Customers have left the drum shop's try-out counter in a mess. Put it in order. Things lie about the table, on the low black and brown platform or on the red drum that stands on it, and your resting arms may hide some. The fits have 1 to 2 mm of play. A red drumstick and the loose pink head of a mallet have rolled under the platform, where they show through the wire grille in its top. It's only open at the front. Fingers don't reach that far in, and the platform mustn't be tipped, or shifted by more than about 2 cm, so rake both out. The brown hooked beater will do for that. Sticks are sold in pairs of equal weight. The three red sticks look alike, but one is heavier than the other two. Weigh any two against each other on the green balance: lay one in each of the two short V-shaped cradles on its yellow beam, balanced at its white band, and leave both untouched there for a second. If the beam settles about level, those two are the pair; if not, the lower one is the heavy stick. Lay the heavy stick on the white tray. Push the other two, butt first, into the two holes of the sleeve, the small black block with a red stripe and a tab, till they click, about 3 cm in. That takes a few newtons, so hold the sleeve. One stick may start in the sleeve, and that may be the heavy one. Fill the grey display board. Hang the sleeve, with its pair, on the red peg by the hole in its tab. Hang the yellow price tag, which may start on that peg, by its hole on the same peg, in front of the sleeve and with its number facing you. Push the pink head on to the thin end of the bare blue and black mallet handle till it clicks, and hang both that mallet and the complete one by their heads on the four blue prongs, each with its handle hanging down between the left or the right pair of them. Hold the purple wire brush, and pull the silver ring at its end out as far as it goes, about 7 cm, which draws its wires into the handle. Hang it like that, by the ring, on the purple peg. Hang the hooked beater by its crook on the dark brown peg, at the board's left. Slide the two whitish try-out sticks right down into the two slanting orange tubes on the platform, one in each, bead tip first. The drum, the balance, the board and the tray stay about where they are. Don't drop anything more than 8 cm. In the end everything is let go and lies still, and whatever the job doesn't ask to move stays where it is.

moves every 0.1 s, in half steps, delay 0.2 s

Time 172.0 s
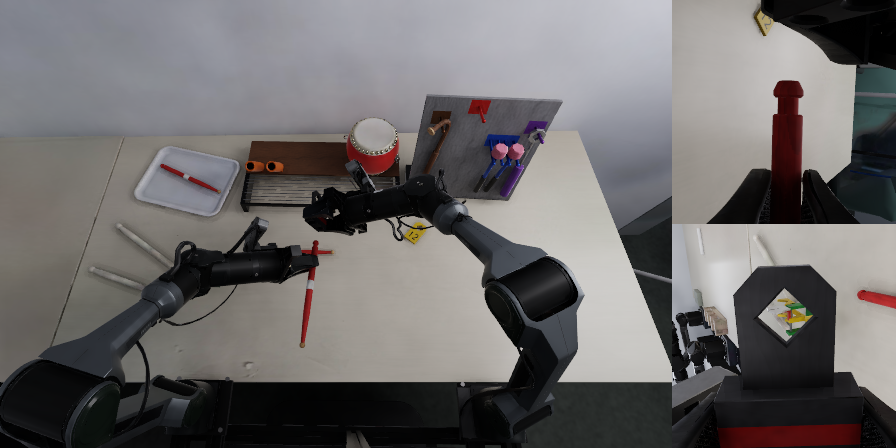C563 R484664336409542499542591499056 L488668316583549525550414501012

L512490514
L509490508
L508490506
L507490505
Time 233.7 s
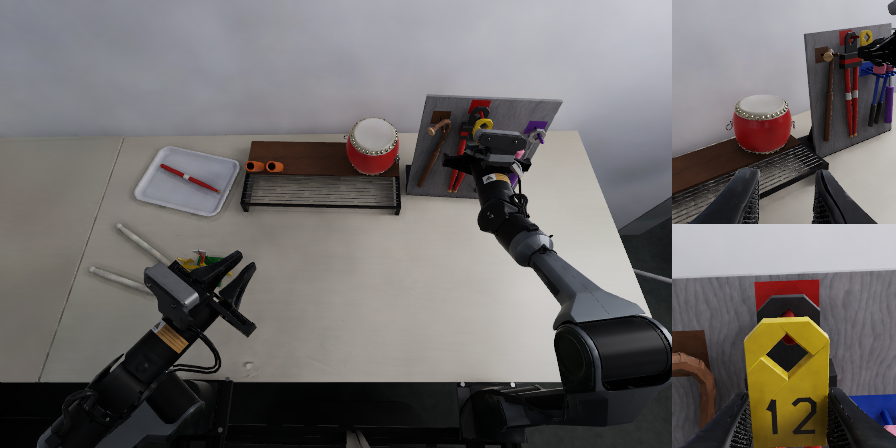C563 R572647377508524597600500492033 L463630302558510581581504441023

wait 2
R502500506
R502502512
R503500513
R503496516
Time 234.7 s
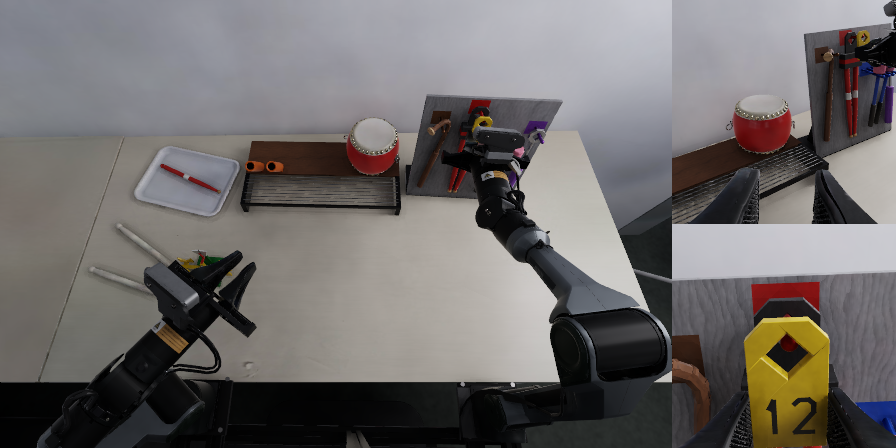C563 R572647379508524597600500492033 L463630302558510581581504441023

R501498517
R501498517
R503498519
R503498516
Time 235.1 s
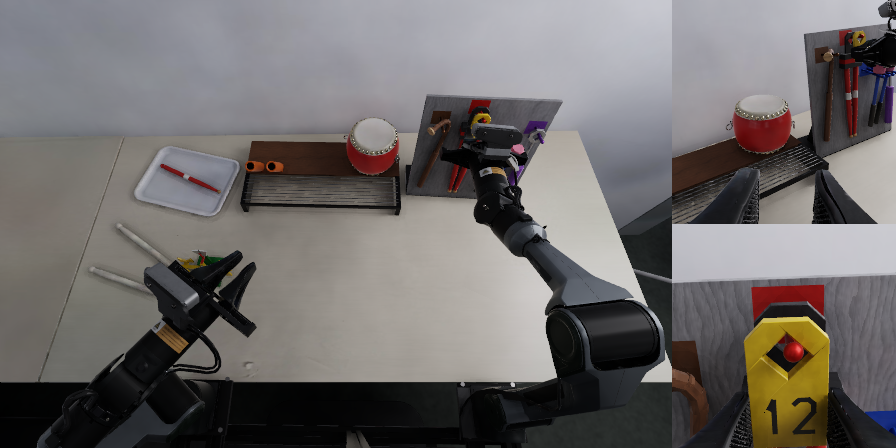C563 R572648382508524597600499492033 L463630302558510581581504441023

R502502512
R501506507
R501504504
hold
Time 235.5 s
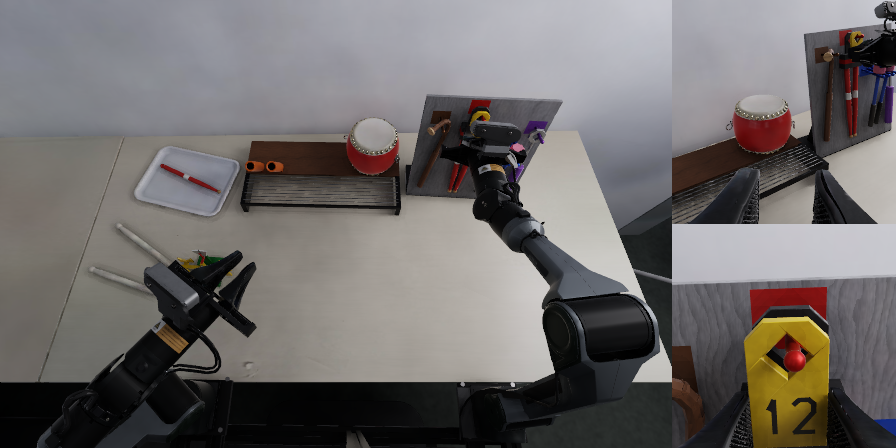C563 R572649384508524597600500492033 L463630302558510581581504441023

hold
hold
R500502503500498500514 L500510516493496495500
R500500503500498500512 L500520531487490490500
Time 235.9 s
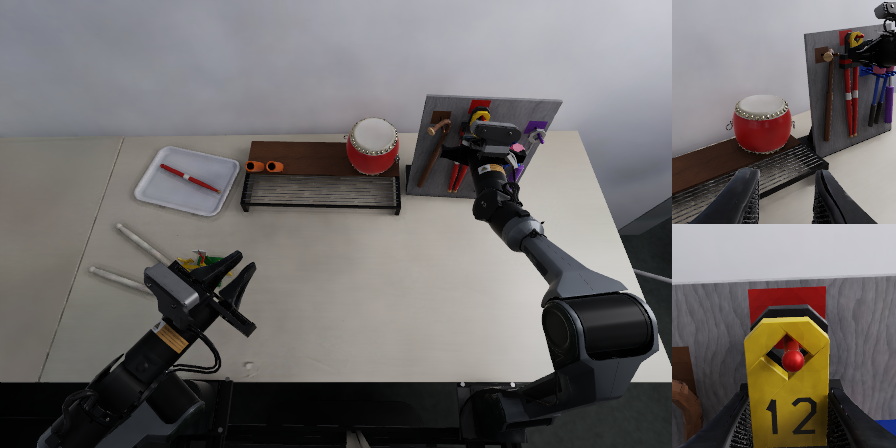C563 R573649384508524597600500492033 L463630302558510581581504441023

R500500500500498500509 L487534561479478478500
L473546586471466469500
L447550595472454464500
L429548592476448465500
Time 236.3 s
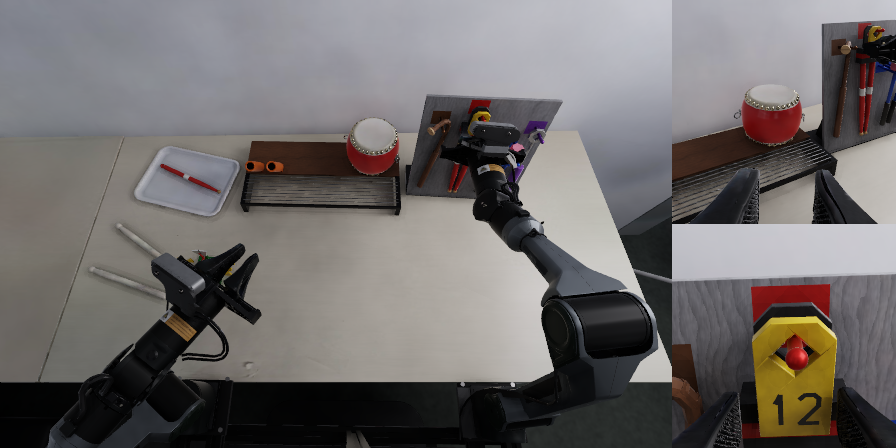C563 R572649384507523597600499493044 L462635311550516585586492450023

L411548581481444472507
L400550574483442477507
R499496477 L390552559486440483507
R497490453 L384556549486438486500
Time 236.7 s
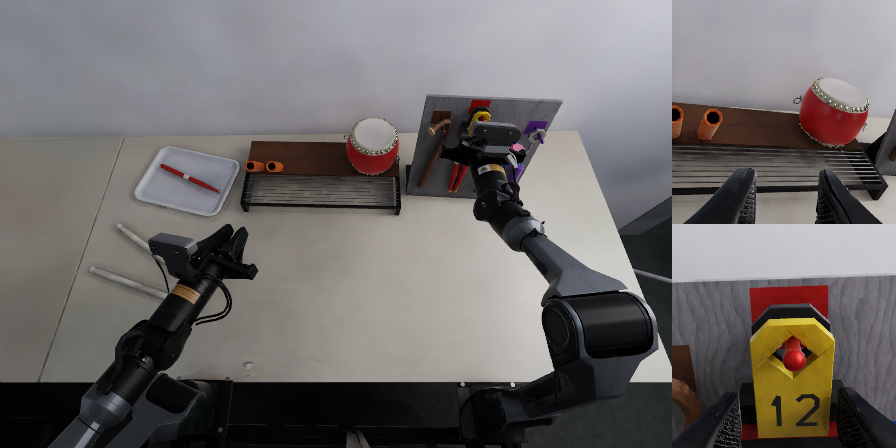C563 R573649384507523597600500493044 L449644325528522593593471479029

R489478431 L378560533484440490505
R484464422503496503500 L375564523484440493500
R470448412505488503500 L376566506480442496505
R459438406507482505500 L377568494480442498500
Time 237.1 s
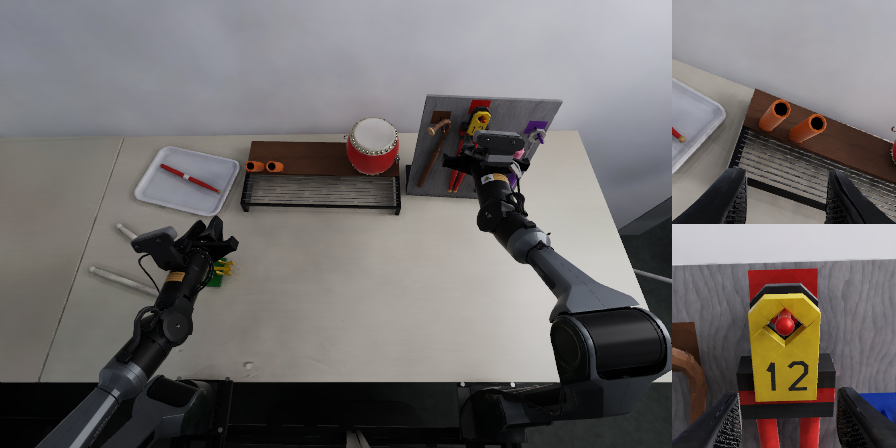C563 R572648375507524597600500493044 L430655332497531595592464514035

R447436395507476505500 L381572481477444498500
R442436386507472505500 L383572474476442499500
R447446377505472503500 L386574468474444501500
R452456370504472502500 L388576464473444502500
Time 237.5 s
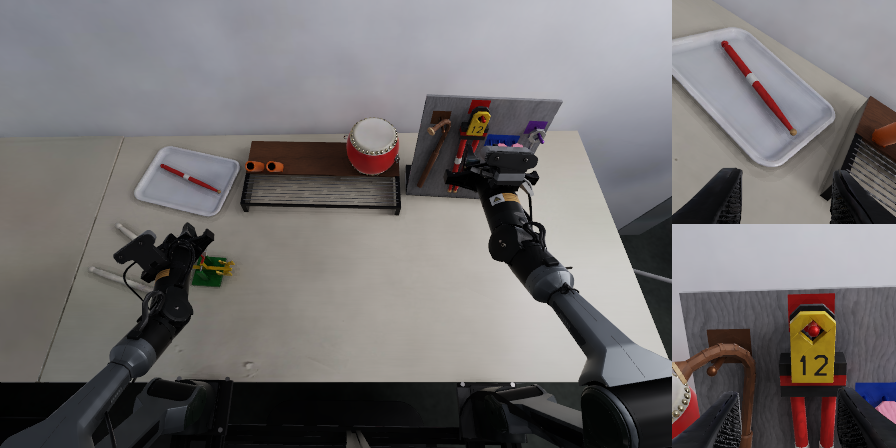C563 R566637359496520598600503504044 L411667331469543585582467547038

R460472363503472500500 L393578460471442503500
R466484361502474499500 L397578459471442506500
R477504359500476497500 L398576458471442509500
R486520360500480497500 L401576455472444511500
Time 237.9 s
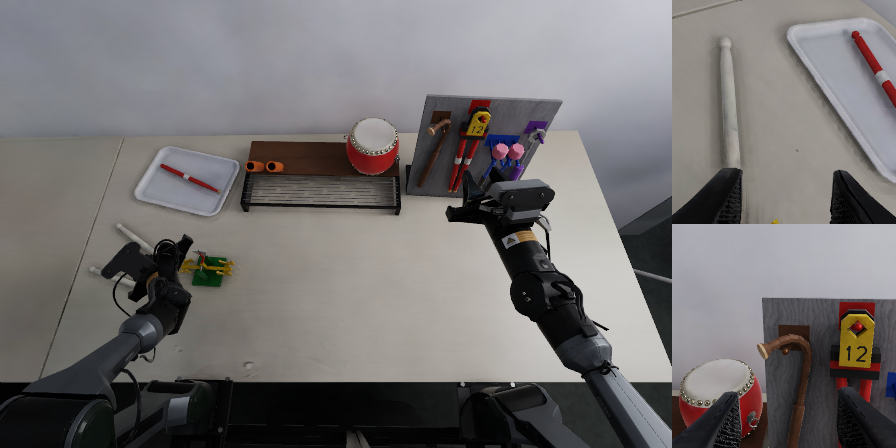C563 R559630337481516597598503518044 L393682324444556561562479576038

R494528382499484496500 L418564459477452509500
R498532405499488496500 L435552464481460508500
R498524436500492497500 L457532474490472506500
R499522456 L470520481494482505500
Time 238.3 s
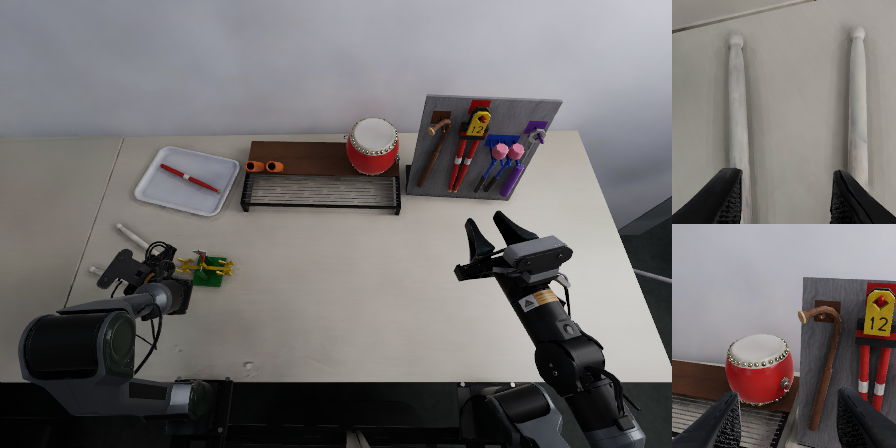C563 R558631316473515595596501528044 L379695317427560534540497592038

R499514477 L482508489497488503500
R498508488 L490500498501494502500
R496504495 L494496502
R496502495 L496496501
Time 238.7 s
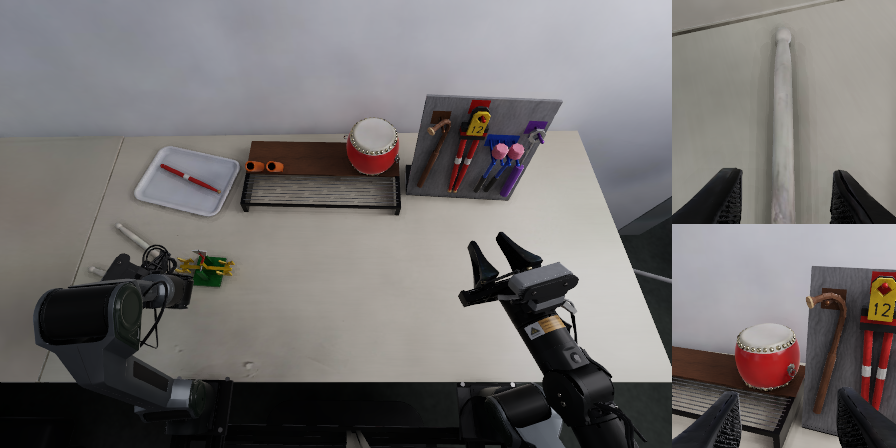C563 R559634311471515595596500529044 L376698314424560526533501594038

R496502495 L496496501
R496502495 L496496501
R496502495 L496496501
R496502495 L497496503
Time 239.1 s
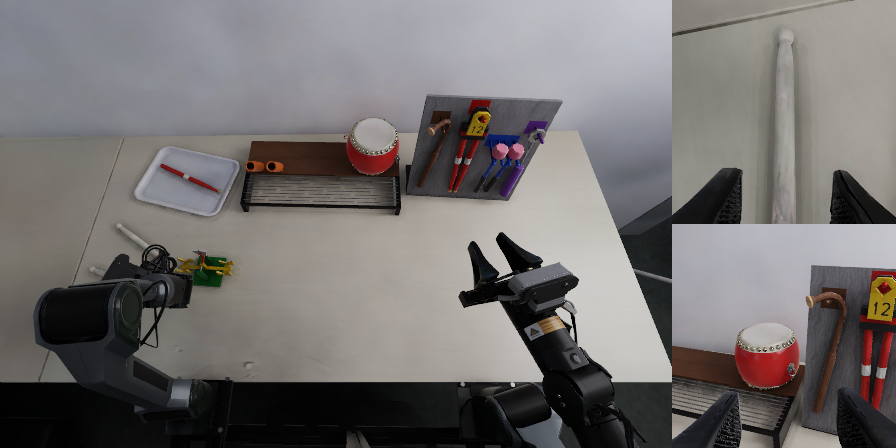C563 R559634311471515595596500529044 L375698314424560526533501595038

R496502495 L497496503
R496502495 L497496503
R495502497 L497496503
R495502497 L497496503
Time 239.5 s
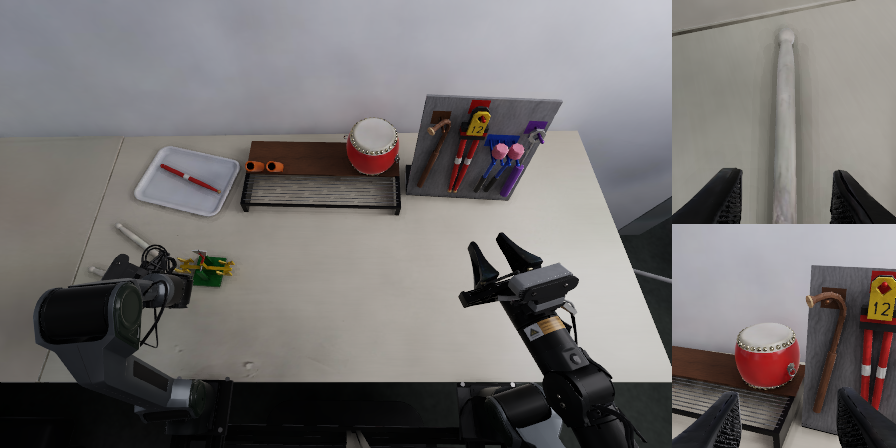C563 R559634311471515595596500529044 L375698314424560526532501595038

R497502497 L497496503
L497496503
L498496501
hold
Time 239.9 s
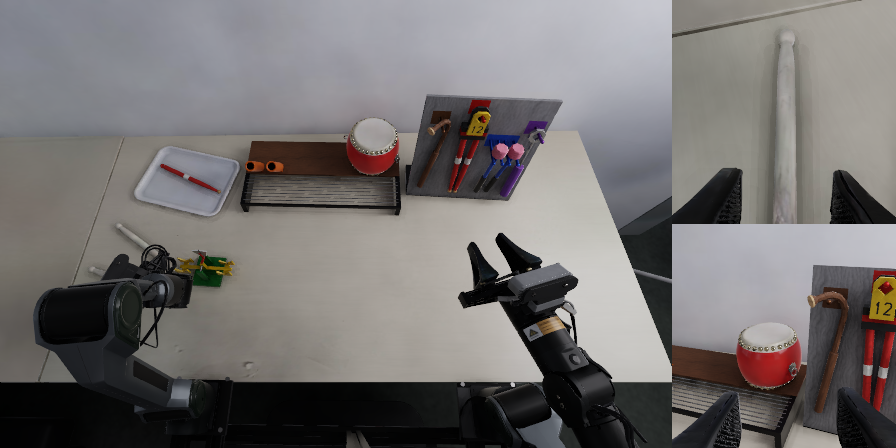C563 R559634311471515595596500529044 L375697314424559526532500595038

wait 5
L485522507
L469544513
L462554517
L465552517501502502500
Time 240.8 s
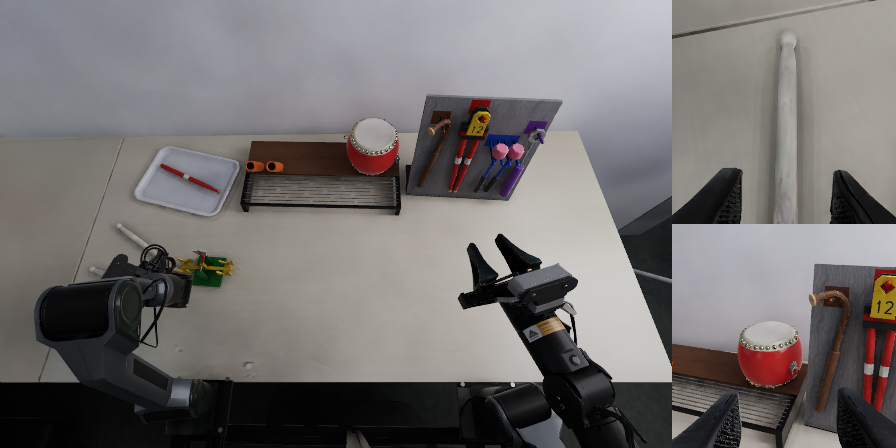C563 R558634310470515594595501530044 L373700315423559525531500595038

L470544515
L475538514
L485524510
L492512506
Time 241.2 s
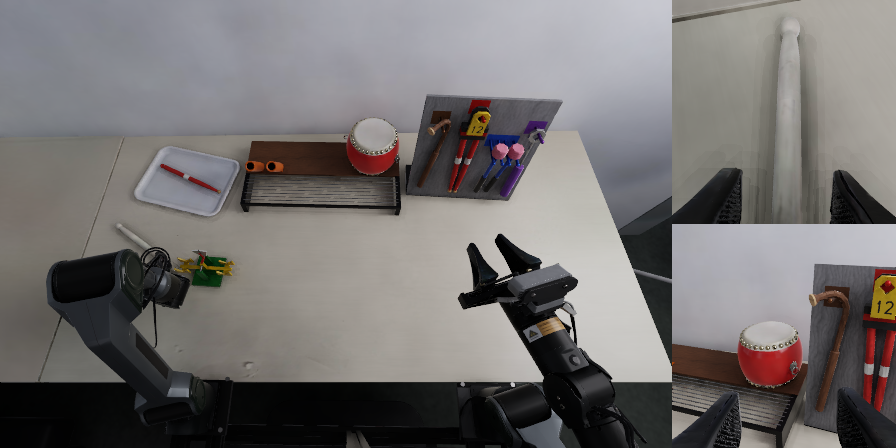C563 R558634310470515594595501530044 L367708317423559525531500595038

L498504501498500501462
L500502500497500500462
L500502500497500500477
L502504499499500498488
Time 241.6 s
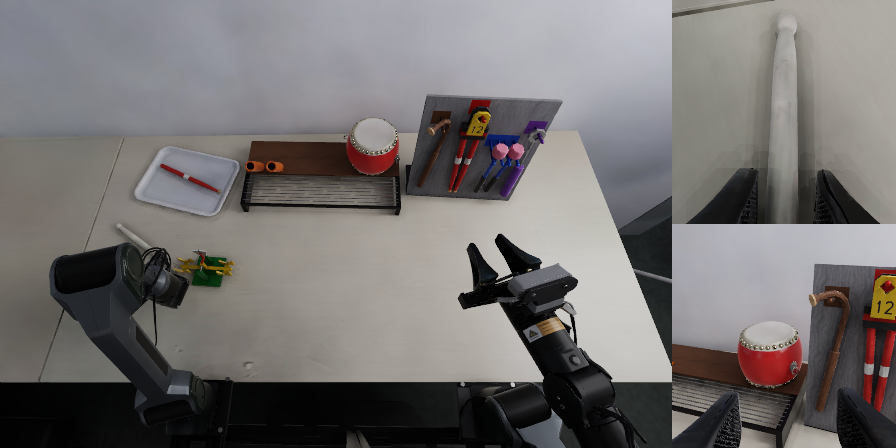C563 R558634310470515594595501530044 L366709318423558526532500595013

L500504497499500498488
L500504497499500498488
L502490496
L502474496
L506452500500500497490
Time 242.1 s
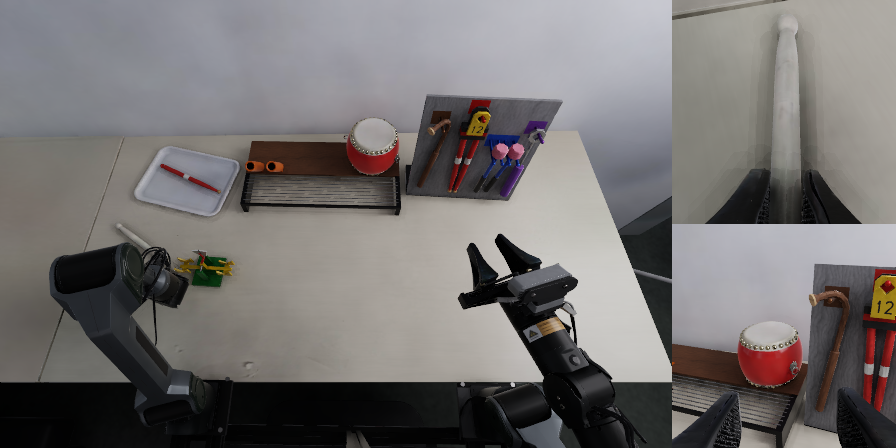C563 R558634310470515594595501530044 L366709318423558526532500595013

L510438502503500495490
L527440522518502482490
L542446543531504471490
L563452565544506460490
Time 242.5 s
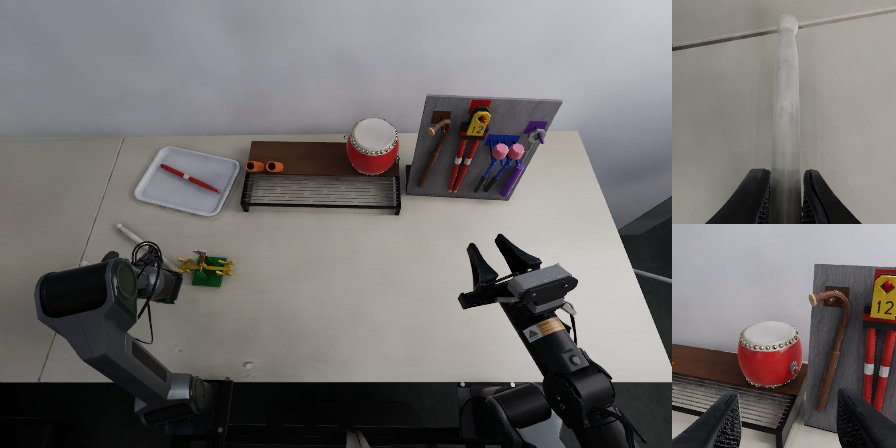C563 R558634310470515594595501530044 L367699319424558528531496595013

L576452574551510452490
L592446577554512446490
L600440578553514445490
L608430574550518444490
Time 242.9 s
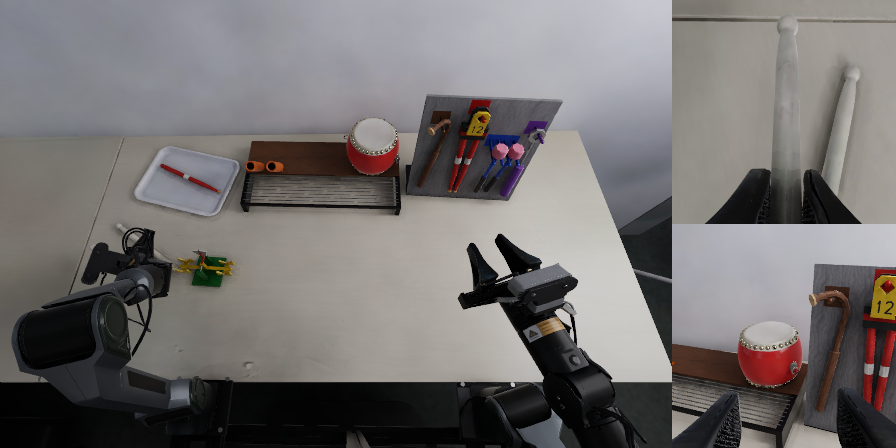C563 R558634310470515594595501530044 L376690329438564546527463589013

L614426569547520444490
L618424565540522442490
L621424562534524442490
L627424560527528443490
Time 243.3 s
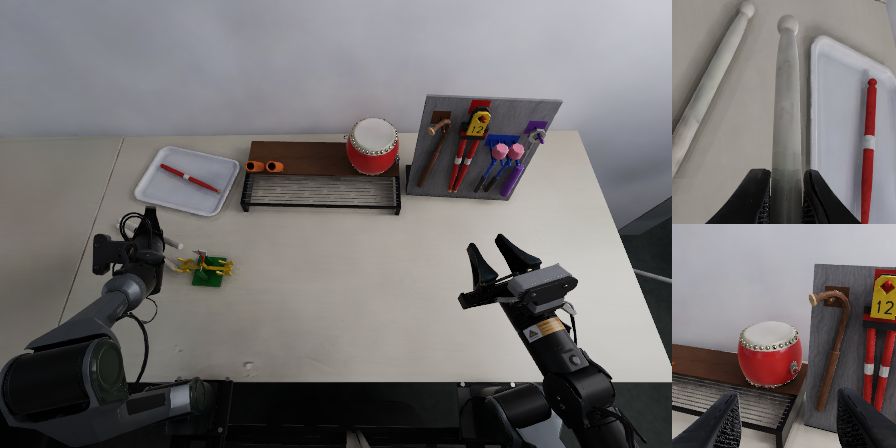C563 R558634310470515594595501530044 L392678340462563567516433572013

L629426556523528441490
L632430553516530439490
L634430549511532438490
L635436545501534439490
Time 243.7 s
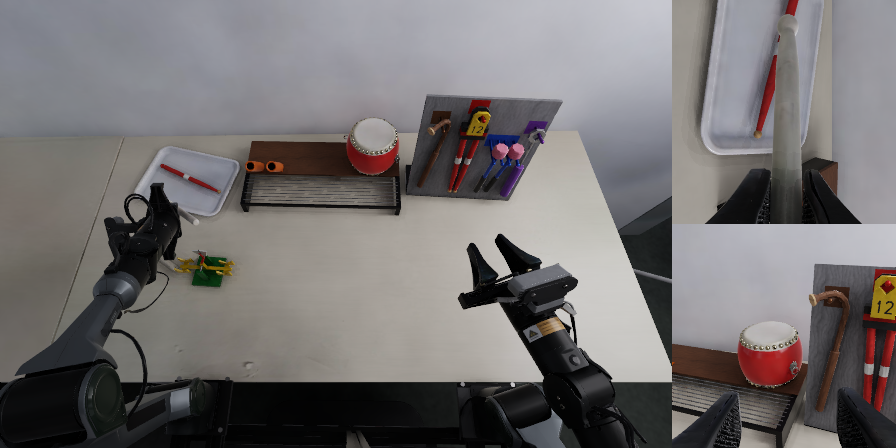C563 R558634310470515594595501530044 L410667350490559580501420560013

L637444541493536443490
L639454537482538442490
L642462531475540443490
L634468522470540447490
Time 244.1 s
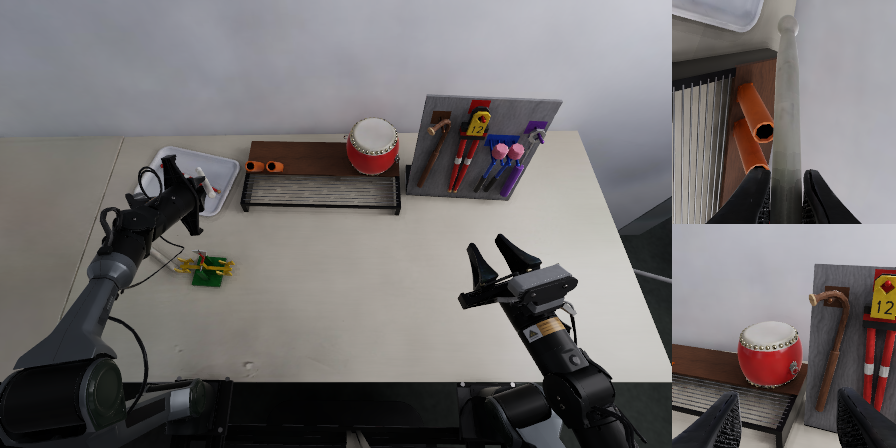C563 R558634310470515594595501530044 L430656359522557579483422560013

L625474511467538452490
L598488504472530464490
L572498499476524475490
L543508498486516486490
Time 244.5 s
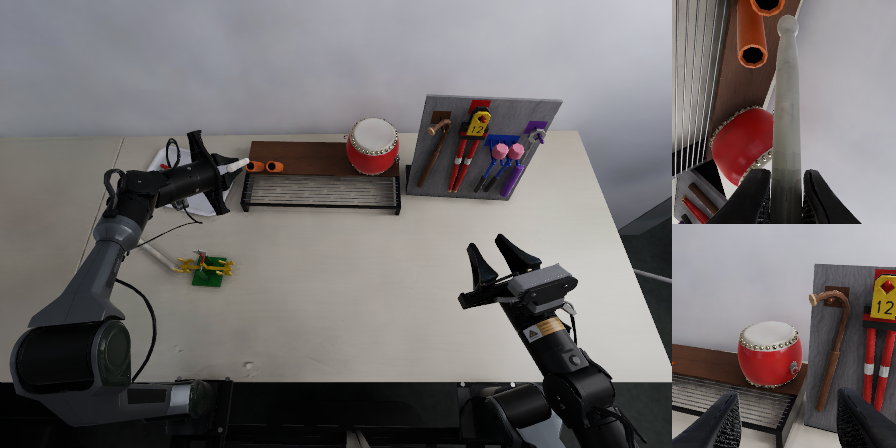C563 R558634310470515594595501530044 L448650364551557565475438574013

L527512498492512494490
L519510497497508497490
L517506499499506498490
L516502497499506498490
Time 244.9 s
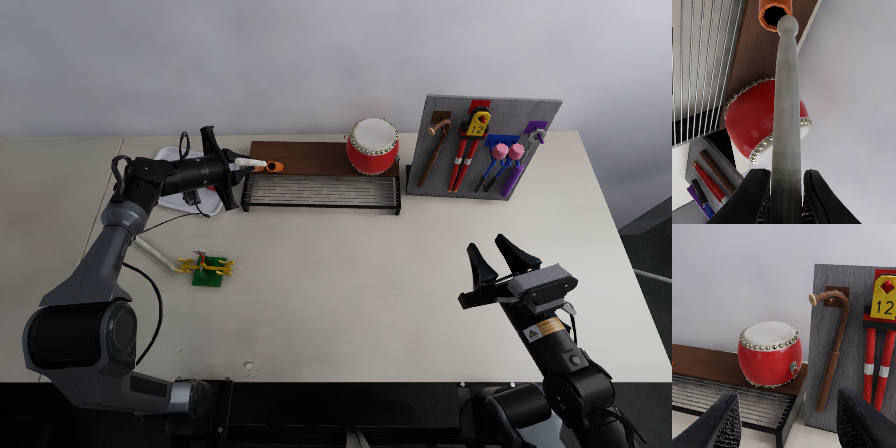C563 R558634310470515594595501530044 L451652365556558559475443579013

L516500494499506498490
L515500495499506498490
L515500495500506497490
L516500494500506497490
L516500494499506498490
L513500494499506498490
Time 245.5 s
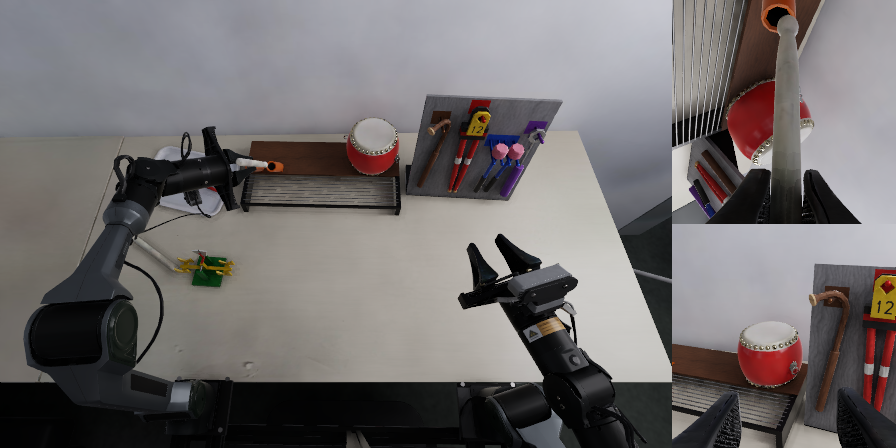C563 R558634310470515594595501530044 L452652365556558559475443579013

L513500494499506498490
L513500494499506498490
L513500494499506498490
L513500494499506498490
L512500495
L510500497
L506500498
hold
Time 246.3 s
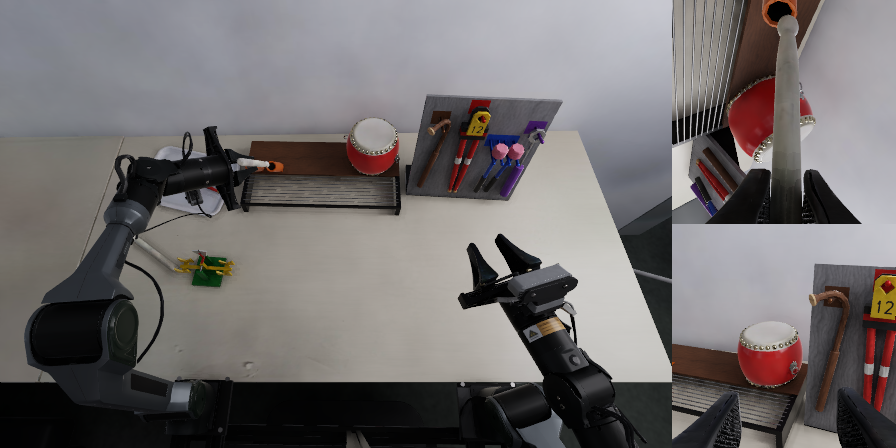C563 R558634310470515594595501530044 L453653365557558558476444579013

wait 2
L503504500
L507508502
L507512505
L505516506499502498490
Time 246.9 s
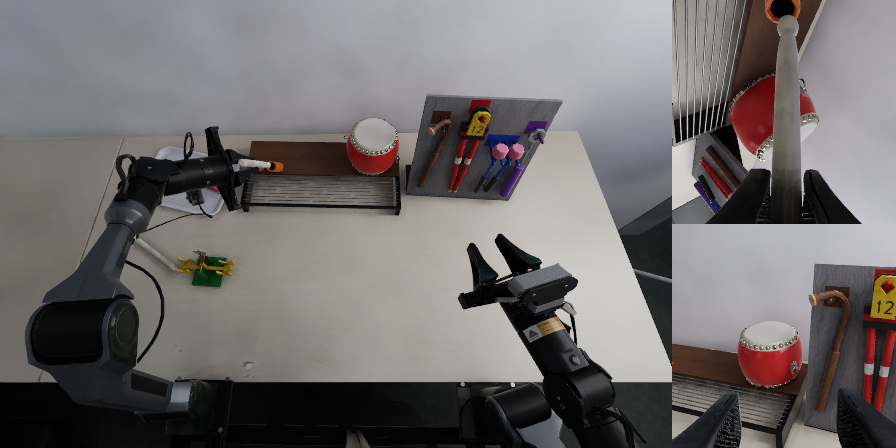C563 R558634310470515594595501530044 L453653365558558558477443579013

L502518509
L499518508
L496514511
L498512513
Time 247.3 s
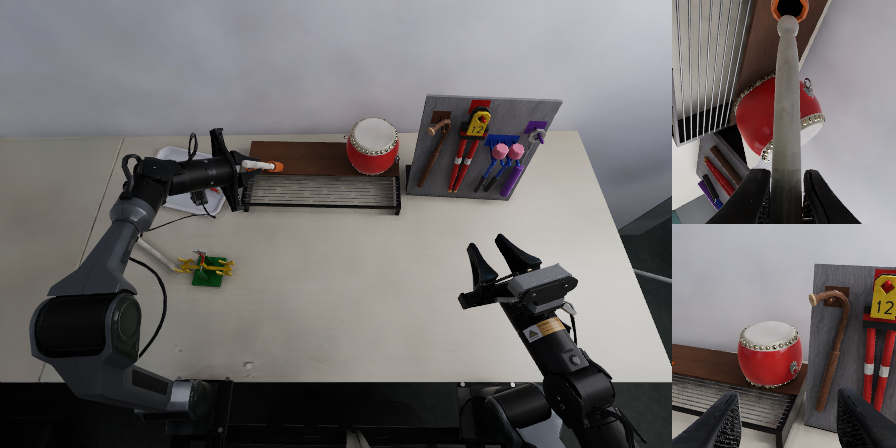C563 R558634310470515594595501530044 L455656366559558556478445580013

L498512513
L496512514
L498516513
L497520515
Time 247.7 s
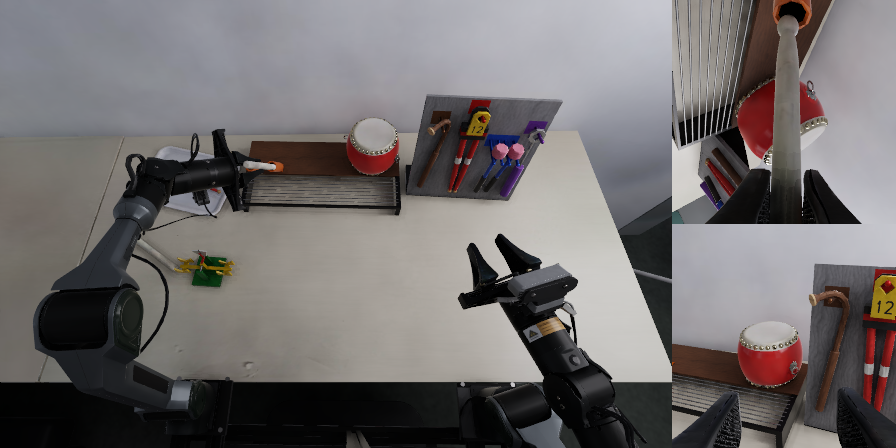C563 R558634310470515594595501530044 L455657367560558556479444580013

L499520514
L500518513
L500514513
L499512511
